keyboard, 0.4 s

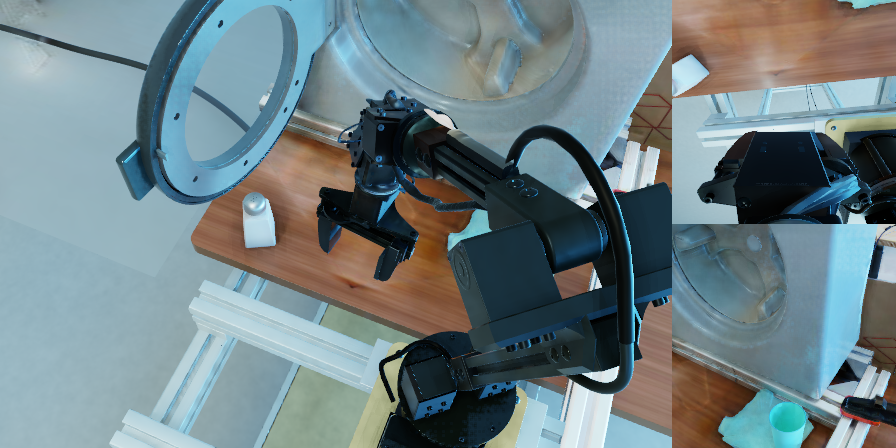R 24 573 318, -13 97 -20, 87 2 -49, 50. Camera 709, 0 85 52, 100 -1 0

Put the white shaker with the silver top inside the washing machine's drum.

> a17 f8 w7 i7 q4 l3
